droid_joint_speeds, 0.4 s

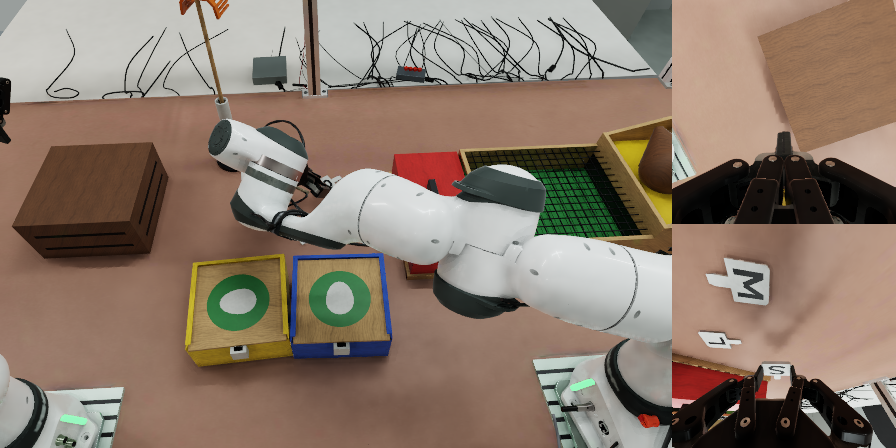R joints -103 -78 129 -45 14 99 -73, 529 -3 72, 35 -52 -78, 84 55 1, 47. L joints -12 -30 11 -135 10 107 -75, 405 543 372, 3 8 -100, 94 -35 0, 0. Camera -195 7 869, 60 -4 -80, -7 -100 0

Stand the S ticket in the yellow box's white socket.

[0.00, 0.01, 0.01, 0.00, -0.02, 0.00, 0.00, 0.92, 0.00, 0.00, 0.00, 0.00, 0.00, 0.00, 0.00, 1.00]
